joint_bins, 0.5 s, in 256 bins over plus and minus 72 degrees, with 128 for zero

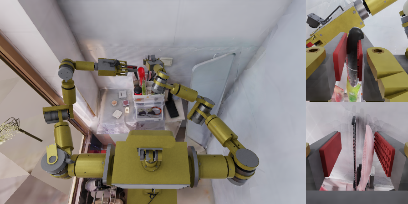R joints -22 110 -154 70 7 -82 -116, 695 20 394, 82 22 -53, 20 -97 -9, 40. L joints 6 66 108 81 78 89 18, 518 103 501, 17 -95 -28, -98 -18 0, 12. Camera -125 -7 1242, 50 0 -87, 1 -100 0

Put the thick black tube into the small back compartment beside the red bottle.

129 125 128 149 130 110 130 127 128 128 128 128 128 128 128 18
